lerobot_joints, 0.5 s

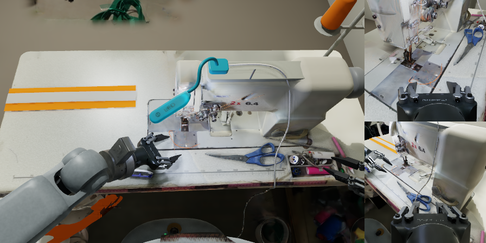R joints -127 57 83 118 24 -12 -66, 241 -375 167, 58 53 -62, 67 -74 0, 36. L joints 73 -46 8 -112 -21 26 15, 350 5 20, 40 -69 -61, -87 -50 0, 68. Camera 99 26 756, 41 -6 -91, -5 -100 5
{"right_j1.pos": -127.1, "right_j2.pos": 56.8, "right_j3.pos": 82.8, "right_j4.pos": 117.7, "right_j5.pos": 23.8, "right_j6.pos": -11.7, "right_j7.pos": -65.6, "right_grip.pos": 35, "left_j1.pos": 73.2, "left_j2.pos": -45.5, "left_j3.pos": 8.2, "left_j4.pos": -111.7, "left_j5.pos": -20.6, "left_j6.pos": 25.7, "left_j7.pos": 15.3, "left_grip.pos": 66}

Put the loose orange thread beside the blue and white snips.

{"right_j1.pos": -127.1, "right_j2.pos": 56.8, "right_j3.pos": 82.8, "right_j4.pos": 117.7, "right_j5.pos": 23.8, "right_j6.pos": -11.7, "right_j7.pos": -65.6, "right_grip.pos": 36, "left_j1.pos": 70.7, "left_j2.pos": -46.3, "left_j3.pos": 11.1, "left_j4.pos": -109.7, "left_j5.pos": -21.2, "left_j6.pos": 25.5, "left_j7.pos": 14.1, "left_grip.pos": 67}
